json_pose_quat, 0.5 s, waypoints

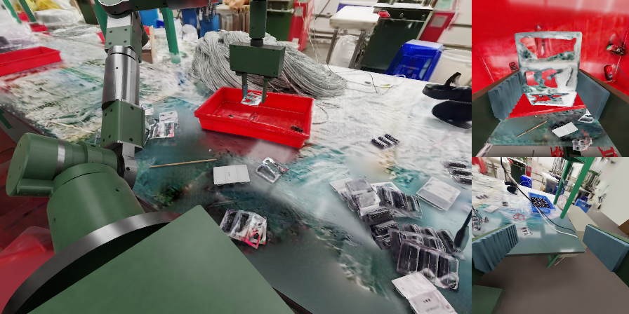R 263 -473 322, 93 -2 -37, 10 -95 29, 86. L 573 482 106, 0 -2 -100, 36 -93 2, 60. Base. Head 49 41. Camera 118 43 399, 49 57 -66, 76 -65 0
{"right": {"position": [0.263, -0.473, 0.322], "rotation": [0.094, 0.820, 0.122, 0.552], "gripper": 0.086}, "left": {"position": [0.573, 0.482, 0.106], "rotation": [0.012, 0.983, 0.183, -0.002], "gripper": 0.060}, "base": [0.000, 0.000, 0.000], "head": [0.853, 0.722]}

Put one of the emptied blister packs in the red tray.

{"right": {"position": [0.264, -0.473, 0.322], "rotation": [0.094, 0.820, 0.122, 0.551]}, "left": {"position": [0.589, 0.597, 0.083], "rotation": [0.000, 0.964, 0.264, 0.000], "gripper": 0.020}, "base": [0.000, 0.000, 0.002]}
